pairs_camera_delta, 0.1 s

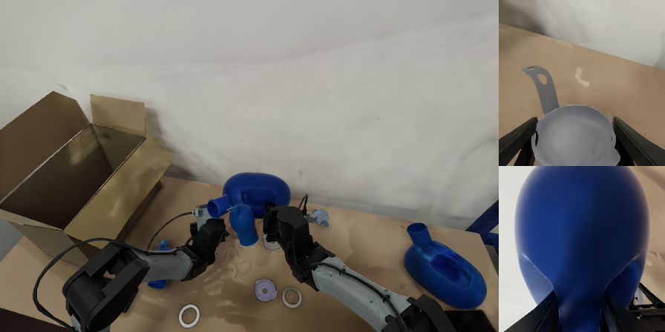R 55 126 784, -32 -40 86, -9 92 39, 30. L -136 187 912, -7 -36 93, 99 -14 2, 62. Camera 864, 0 -69 -73

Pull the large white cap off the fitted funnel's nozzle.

R: position x=+2 y=-36 z=+17 rotation rx=+10.0 ry=+12.6 rz=+10.8 grip=-30 | L: position x=-73 y=-17 z=+23 rotation rx=-0.3 ry=-7.2 rz=-2.8 grip=-41
